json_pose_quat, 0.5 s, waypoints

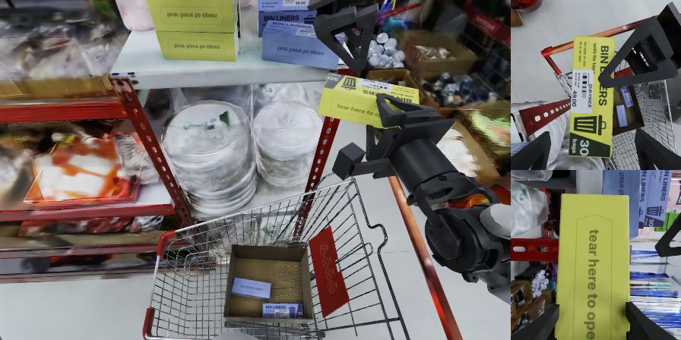R 493 13 -6, 85 53 -2, 2 0 100, 46. L 508 71 75, 2 -47 -88, -100 -5 0, 68. Base. Head 21 53. Camera 134 79 254, 56 22 -80, 36 -93 -1
{"right": {"position": [0.493, 0.013, -0.006], "rotation": [0.335, 0.349, 0.623, 0.615], "gripper": 0.046}, "left": {"position": [0.508, 0.071, 0.075], "rotation": [0.168, 0.701, -0.670, 0.178], "gripper": 0.068}, "base": [0.000, 0.000, 0.000], "head": [0.370, 0.917]}

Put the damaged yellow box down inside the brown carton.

{"right": {"position": [0.495, 0.012, 0.001], "rotation": [0.342, 0.346, 0.618, 0.618], "gripper": 0.029}, "left": {"position": [0.511, 0.063, 0.037], "rotation": [0.170, 0.689, -0.684, 0.170], "gripper": 0.070}, "base": [0.000, 0.000, 0.001]}
